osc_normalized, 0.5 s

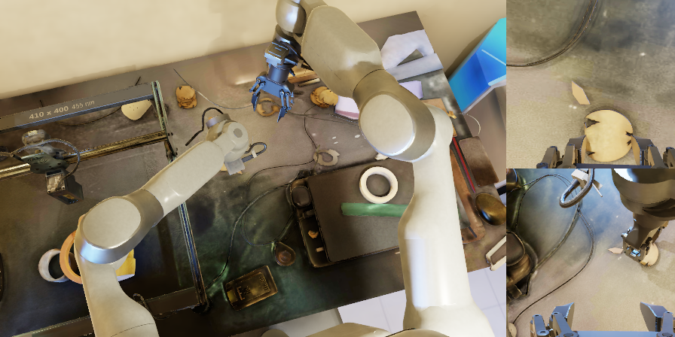R 604 -150 197, -26 26 -93, 71 71 1, 68. L 580 -9 17, 17 3 -99, -14 99 1, 48. Camera 173 29 1163, 29 -10 -95, -31 -95 0

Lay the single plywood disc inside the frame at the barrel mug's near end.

[0.000, 0.000, 0.000, 0.000, 0.000, 0.000, -0.54, -0.186, 0.141, 0.594, -0.017, 0.113, -0.004, 0.09]
